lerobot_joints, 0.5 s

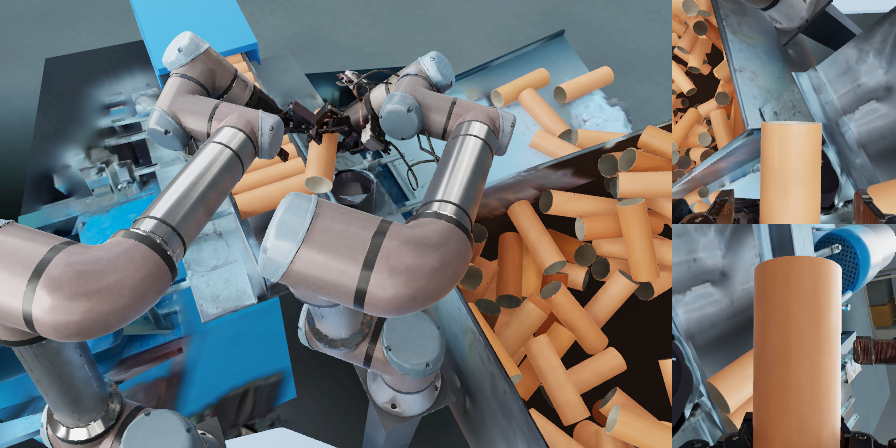R joints 46 -101 118 -91 -47 -23, 460 -239 426, 33 62 -71, 32 63 71, 56. L joints 48 -79 94 -116 -129 -16, 423 -189 470, -30 -57 -76, 36 67 -65, 88. Camera -317 56 1390, 50 -21 -84, -39 -92 0
{"right_j1.pos": 45.9, "right_j2.pos": -100.9, "right_j3.pos": 118.0, "right_j4.pos": -90.8, "right_j5.pos": -47.3, "right_j6.pos": -22.7, "right_grip.pos": 64, "left_j1.pos": 48.5, "left_j2.pos": -79.3, "left_j3.pos": 94.3, "left_j4.pos": -115.6, "left_j5.pos": -128.8, "left_j6.pos": -16.4, "left_grip.pos": 100}

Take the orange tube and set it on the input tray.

{"right_j1.pos": 45.9, "right_j2.pos": -100.9, "right_j3.pos": 118.0, "right_j4.pos": -90.7, "right_j5.pos": -47.3, "right_j6.pos": -22.7, "right_grip.pos": 20, "left_j1.pos": 44.6, "left_j2.pos": -76.6, "left_j3.pos": 98.8, "left_j4.pos": -125.4, "left_j5.pos": -128.2, "left_j6.pos": -20.7, "left_grip.pos": 54}
